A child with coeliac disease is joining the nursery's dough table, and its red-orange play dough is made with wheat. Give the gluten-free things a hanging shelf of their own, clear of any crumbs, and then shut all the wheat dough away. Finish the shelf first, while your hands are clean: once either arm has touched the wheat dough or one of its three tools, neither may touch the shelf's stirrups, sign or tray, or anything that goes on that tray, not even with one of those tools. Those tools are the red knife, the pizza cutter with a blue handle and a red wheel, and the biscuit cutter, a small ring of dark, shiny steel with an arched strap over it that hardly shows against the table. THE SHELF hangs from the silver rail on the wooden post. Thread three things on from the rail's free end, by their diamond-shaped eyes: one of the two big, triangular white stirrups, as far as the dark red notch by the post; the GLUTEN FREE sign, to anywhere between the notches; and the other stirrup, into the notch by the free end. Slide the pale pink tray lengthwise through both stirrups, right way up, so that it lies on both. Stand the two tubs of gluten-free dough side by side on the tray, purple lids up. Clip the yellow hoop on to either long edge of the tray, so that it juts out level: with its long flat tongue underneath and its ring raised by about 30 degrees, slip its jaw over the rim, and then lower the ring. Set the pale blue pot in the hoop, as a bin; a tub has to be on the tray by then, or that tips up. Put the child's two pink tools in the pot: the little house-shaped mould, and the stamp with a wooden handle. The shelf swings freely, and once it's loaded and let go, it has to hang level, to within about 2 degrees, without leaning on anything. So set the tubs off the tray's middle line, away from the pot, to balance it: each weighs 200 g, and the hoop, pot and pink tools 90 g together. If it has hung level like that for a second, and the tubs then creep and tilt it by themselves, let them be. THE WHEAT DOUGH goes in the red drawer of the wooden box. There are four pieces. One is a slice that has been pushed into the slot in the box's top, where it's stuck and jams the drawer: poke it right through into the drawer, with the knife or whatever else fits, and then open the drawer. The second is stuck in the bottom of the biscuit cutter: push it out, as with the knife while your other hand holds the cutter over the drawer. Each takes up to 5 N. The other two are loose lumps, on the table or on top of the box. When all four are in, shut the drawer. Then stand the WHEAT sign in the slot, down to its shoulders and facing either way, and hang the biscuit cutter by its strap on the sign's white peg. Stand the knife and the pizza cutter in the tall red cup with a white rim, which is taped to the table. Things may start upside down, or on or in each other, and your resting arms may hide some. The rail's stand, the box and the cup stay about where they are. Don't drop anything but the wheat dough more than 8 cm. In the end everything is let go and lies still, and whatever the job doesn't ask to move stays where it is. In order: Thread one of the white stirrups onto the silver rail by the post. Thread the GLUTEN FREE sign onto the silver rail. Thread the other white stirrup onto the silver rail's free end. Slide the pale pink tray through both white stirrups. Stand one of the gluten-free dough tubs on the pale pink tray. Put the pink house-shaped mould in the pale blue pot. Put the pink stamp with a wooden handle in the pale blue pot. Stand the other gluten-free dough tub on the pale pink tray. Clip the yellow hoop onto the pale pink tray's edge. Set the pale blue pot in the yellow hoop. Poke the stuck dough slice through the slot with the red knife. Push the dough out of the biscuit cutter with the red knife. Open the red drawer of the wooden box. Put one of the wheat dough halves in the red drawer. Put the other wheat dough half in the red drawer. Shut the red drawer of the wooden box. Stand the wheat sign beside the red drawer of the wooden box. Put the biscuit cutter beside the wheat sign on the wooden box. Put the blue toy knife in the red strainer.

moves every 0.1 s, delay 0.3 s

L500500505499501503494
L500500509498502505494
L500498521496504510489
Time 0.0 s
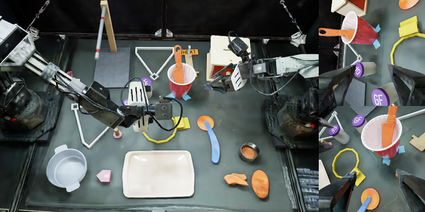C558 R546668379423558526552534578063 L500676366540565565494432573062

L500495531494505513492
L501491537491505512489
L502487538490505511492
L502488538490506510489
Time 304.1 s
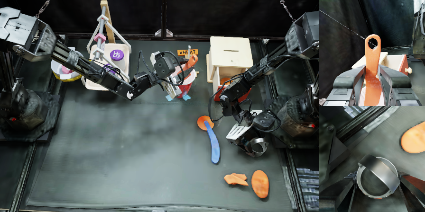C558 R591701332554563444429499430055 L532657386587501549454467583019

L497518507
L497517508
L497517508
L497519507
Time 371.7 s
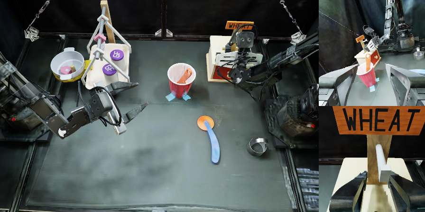C558 R573667424506520598600496495028 L494647352587503549454466582054

R501503500
R501503500
R500503500
R500503500
R501503500
R501502500
R501502500
R500502500
R500503500
R501503500
R501503500
R500503500
R500502500
R500502500
R501503500
R501503500
R500503499
R500502500499500500522
R501503500499500500522
R500502499499500499517
hold
R501498501
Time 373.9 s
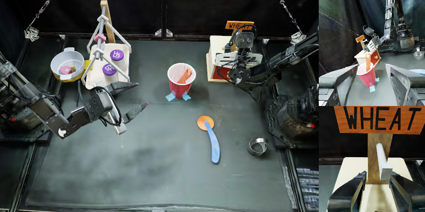C558 R573668424506521598600495495047 L494647352587503549454466582054

R500497501
R499498500
R499498500
hold
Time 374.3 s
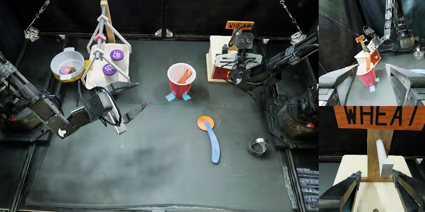C558 R574668424506521598600495495048 L494647352587503549454466582054

R499498493
R499498486
R497497475
R498497468
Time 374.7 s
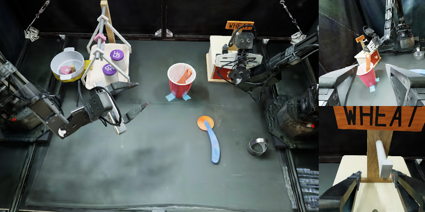C558 R574668424507521598600494494048 L494647352587503549454466582054

R499498462499499501500
R501500459498500501500
R502500471
R503502471497501501506
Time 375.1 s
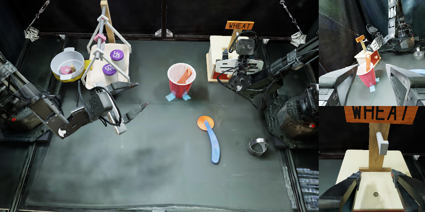C558 R572667414506521598600495495048 L494647352587503549454466582054

R503503467496502502506
R501504459495501502500
R499502472496501502500
R500503472496501502500
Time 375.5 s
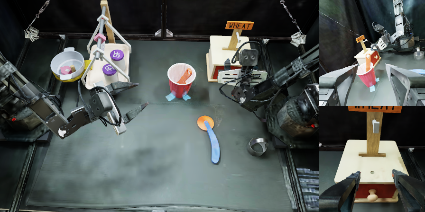C558 R574668403507523597600494494053 L494647352587503549454466582054

R501504467495502503500
R501504458494501503500
R500503469495501502500
R502504469495501501506
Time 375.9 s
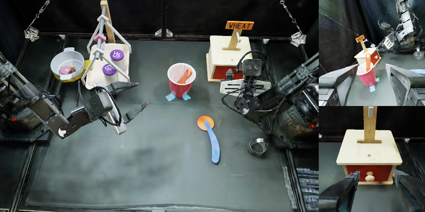C558 R575669392508528596600495493053 L494647352587503549454466582054

R503505465494501501506
R503505458494500501500
R502504468495500501500
R502504468495501501500
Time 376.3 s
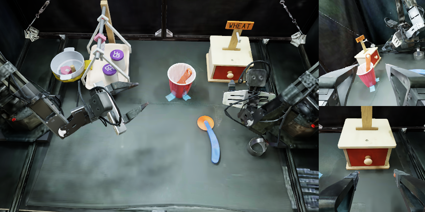C558 R576670380509534593600496492058 L494647352587503549454466582054

R504504464494501501500
R505505458493500501500
R503504468495500501500
R504504468495500501500
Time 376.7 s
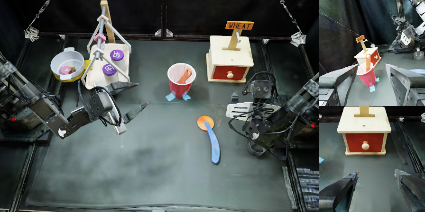C558 R577672368509540591600495492059 L494647352587503549454466582054

R506505464494501501500
R507505458493500501500
R505504468495500501500
R505506468494500500500
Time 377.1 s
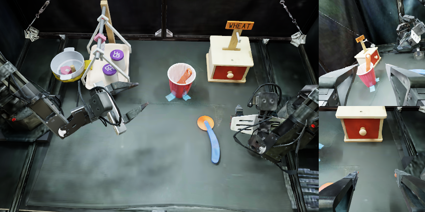C558 R579673357509546588600495493059 L494647352587503549454466582054

R507508465493500501500
R508509459492500501500
R506507468494500501500
R507513471494500501500
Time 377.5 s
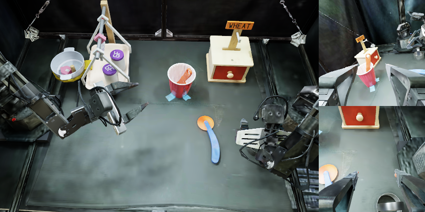C558 R581675345509552585600495493059 L494647352587503549454466582054

R508518470493500502500
R509520470493499503500
R507516475495499502500
R505516482496499502500
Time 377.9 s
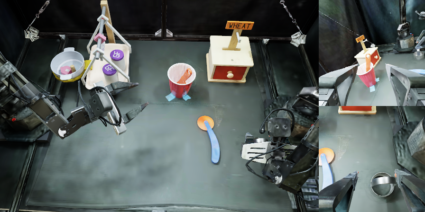C558 R584680335508557582600495493059 L494647352587503549454466582054

R504516488496499502500
R504515491496499502500
R505513494498499502500
R505511496
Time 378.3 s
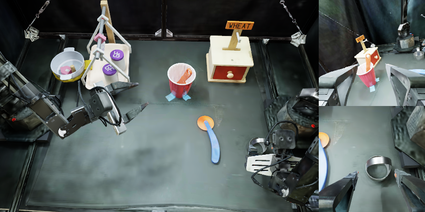C558 R586685329505561579600497495059 L494647352587503549454466582054

R505510498499499501500
R504510498
R504507499
R503507500
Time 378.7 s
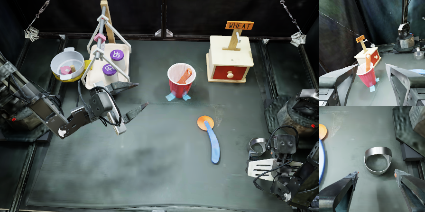C558 R586689327503563577600500497059 L494647352587503549454466582054

R504507501500500501500
R504505501
R503503501
R502502501
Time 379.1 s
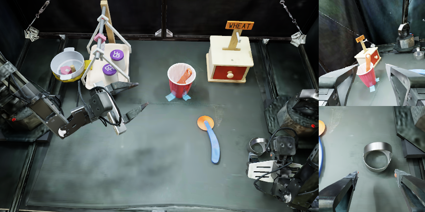C558 R587692326502564577600500497059 L494647352587503549454466582054

R502501501
R502501501
R502501501
R502501500
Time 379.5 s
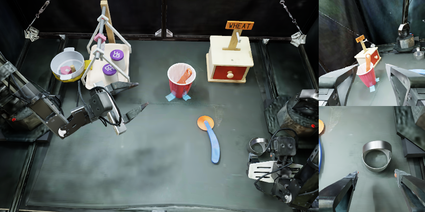C558 R587692327502564577600501497059 L494647352587503549454466582054

hold
hold
hold
hold
R500502503
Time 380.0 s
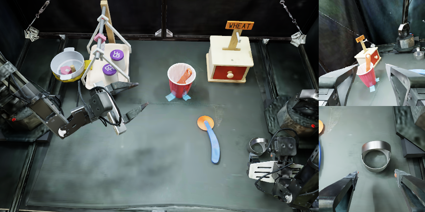C558 R587692327502564577600501497059 L494647352587503549454466582054

R500504505
R500509511
R499512516
R498513518
R498511517
R498509514
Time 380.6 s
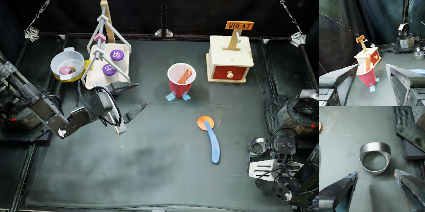C558 R588695329501564577600501498059 L494647352587503549454466582054

R499508511
R499507510
R499506509
R499505509
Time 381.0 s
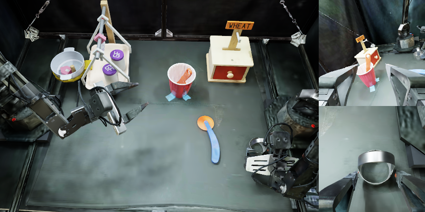C558 R588698334501564577600501498059 L494647352587503549454466582054

R499505508
R499505508
R499503506
R499501504
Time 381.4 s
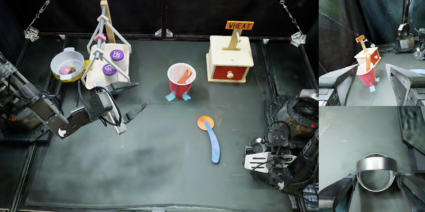C558 R588700336501564577600501498059 L494647352587503549454466582054

R499500503
R499500502
R499500502
R499500502
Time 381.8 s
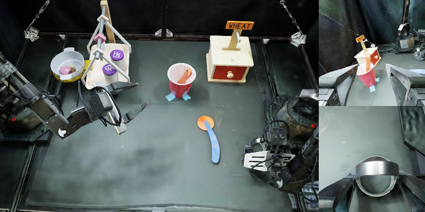C558 R588701338501564577600501498059 L494647352587503549454466582054

hold
hold
hold
hold
R500500500500500500483
